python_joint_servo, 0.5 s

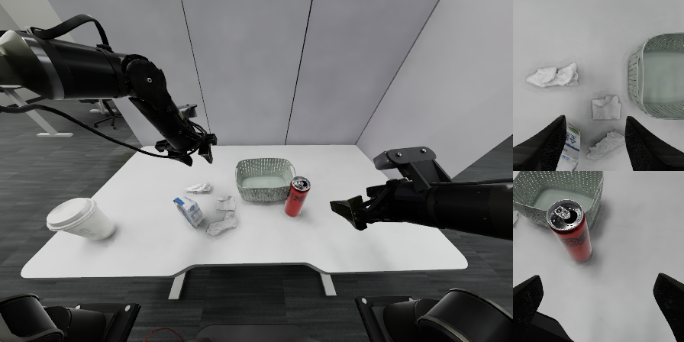R joints 21 39 -27 -1 41 1, 193 -231 196, 63 25 -74, 35 -94 -2, 100. L joints -26 91 -74 1 59 -26, 331 141 196, 26 -13 -96, 1 -99 14, 53. Camera 12 -13 453, 73 -1 -69, -2 -100 0
right.servo_j([0.371, 0.685, -0.478, -0.015, 0.708, 0.015])
right.gripper.move(0.100)
left.servo_j([-0.458, 1.590, -1.297, 0.013, 1.027, -0.454])
left.gripper.move(0.053)

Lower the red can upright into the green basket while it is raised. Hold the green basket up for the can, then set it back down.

right.servo_j([0.502, 0.984, -0.584, -0.064, 0.584, 0.059])
left.servo_j([-0.532, 1.880, -1.539, -0.013, 1.087, -0.537])
